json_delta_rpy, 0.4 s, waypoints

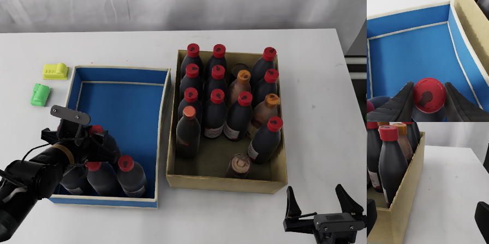R 180 -294 166, 97 2 -26, 3 -100 2, 100. L 316 182 197, 69 -25 -68, -35 -94 0, 31. Camera -3 0 865, 46 -2 -89, -2 -100 1

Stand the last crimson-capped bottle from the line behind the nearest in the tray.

{"right": {"position": {"x": 0.1, "y": -0.1, "z": 0.1}, "rotation": {"roll": -0.1, "pitch": 0.0, "yaw": 0.0}}, "left": {"position": {"x": -3.9, "y": -2.5, "z": 20.2}, "grip": 0.54}}
